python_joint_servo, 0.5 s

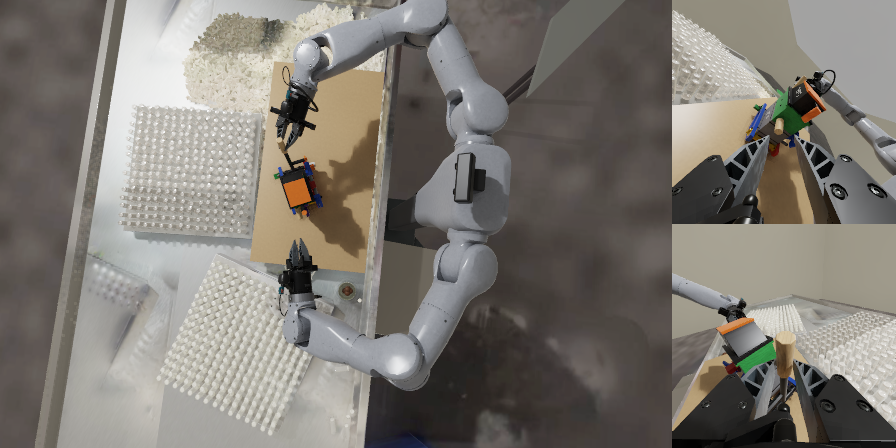R joints 10 -31 -17 -84 88 12 47, 519 -99 269, 29 89 -34, 92 -36 -16, 18. L joints -29 -34 68 -80 -123 9 -72, 447 180 216, 19 -97 -17, -66 -25 70, 30. Camera 334 175 1167, 1 -7 -100, -99 -10 0
right.servo_j([0.166, -0.547, -0.305, -1.461, 1.542, 0.210, 0.815])
right.gripper.move(0.018)
left.servo_j([-0.512, -0.598, 1.192, -1.400, -2.155, 0.158, -1.250])
left.gripper.move(0.030)

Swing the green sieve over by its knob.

right.servo_j([0.207, -0.545, -0.276, -1.535, 1.497, 0.272, 0.758])
right.gripper.move(0.000)
left.servo_j([-0.509, -0.595, 1.186, -1.400, -2.152, 0.159, -1.249])
left.gripper.move(0.031)
